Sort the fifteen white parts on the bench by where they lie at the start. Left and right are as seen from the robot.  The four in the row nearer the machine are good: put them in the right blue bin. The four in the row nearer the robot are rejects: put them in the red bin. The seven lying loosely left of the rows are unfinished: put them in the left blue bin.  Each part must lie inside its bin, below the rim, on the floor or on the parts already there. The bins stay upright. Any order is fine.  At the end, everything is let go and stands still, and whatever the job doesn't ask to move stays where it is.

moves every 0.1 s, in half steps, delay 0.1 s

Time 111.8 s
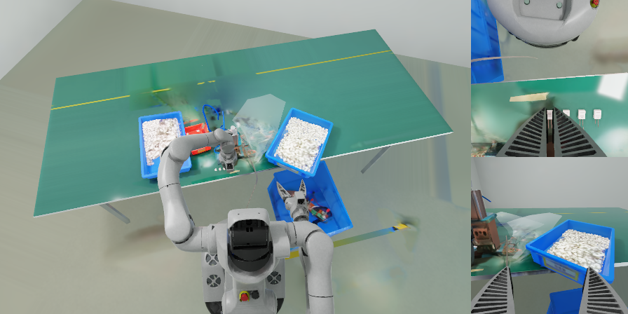C561 R572807391493539592600498509119e563754229 L490849431498600508401499485008e450706378

hold
hold
L506486500
L511472499
L525440496504504498500
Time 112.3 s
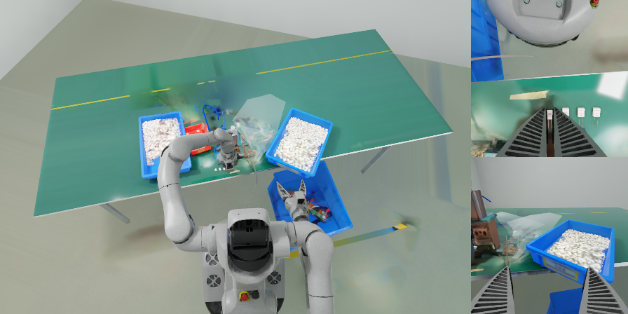C561 R572807391493539592600498509119e563754229 L490847431498600508401499485008e450705378

L535414494507510498500
L547416505511512497500
L557432511514512497500
L584452517515516498500
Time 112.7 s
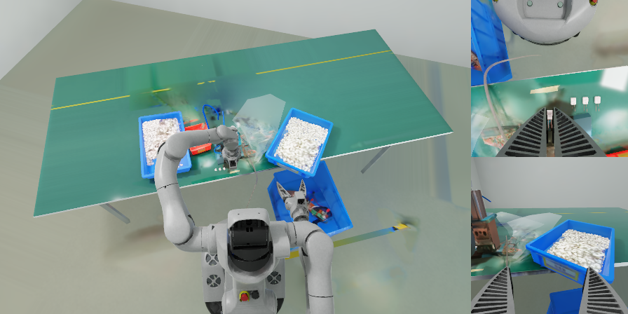C561 R572807391493539592600498509119e563754229 L496835430500599512400501491008e449696376

L610462524518520498500
L624470527518522498500
L629470528518522498500
L633476523520524496500
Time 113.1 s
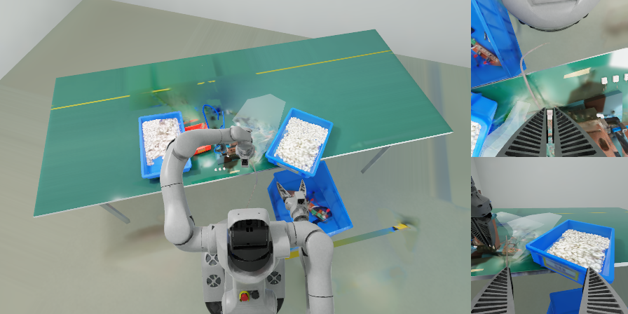C561 R572807391493539592600498509119e563754229 L518826436504597526400503505008e460693375

L635482520518524495500
L635490518517522496500
L637494513518522498500
L625508508517524496500
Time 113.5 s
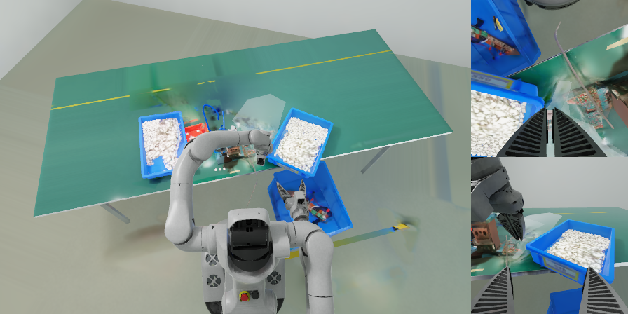C561 R572807391493539592600498509119e563754229 L544821442511592538402503521008e475696373

L614518509514522497500
L584544514513520498500
L560570517514520499500
L538582515513516498500e517578505
